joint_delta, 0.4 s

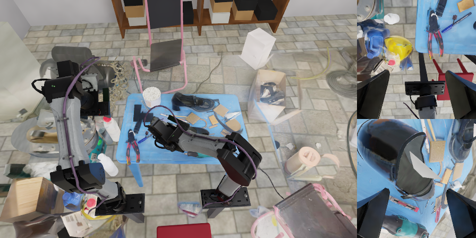R joints 51 89 54 -25 38 -16, 288 -48 98, 73 -7 -68, 56 -51 65, 86. L joints 11 86 109 -88 6 10, 275 273 294, 43 -3 -90, -2 -100 3, 87. Camera -181 -24 940, 54 -2 -84, -6 -100 -1

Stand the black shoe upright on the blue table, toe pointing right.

R522400646196476547501
